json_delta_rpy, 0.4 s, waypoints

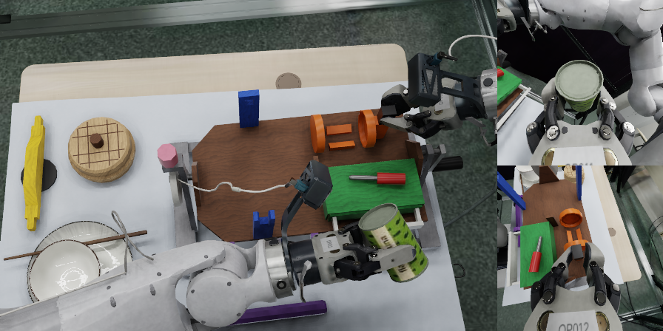R 529 -182 197, 15 83 -54, 98 -18 0, 21. L 302 -146 295, 12 -98 18, -66 6 75, 57. Camera 129 62 1014, 37 -3 -93, -7 -100 0

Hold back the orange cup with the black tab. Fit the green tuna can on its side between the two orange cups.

{"right": {"position": {"x": 1.3, "y": -18.1, "z": 1.0}, "rotation": {"roll": 0.2, "pitch": 0.1, "yaw": 0.2}, "grip": 0.00}, "left": {"position": {"x": 86.6, "y": 45.2, "z": 32.7}, "rotation": {"roll": 3.5, "pitch": 18.7, "yaw": 16.5}, "grip": 0.13}}
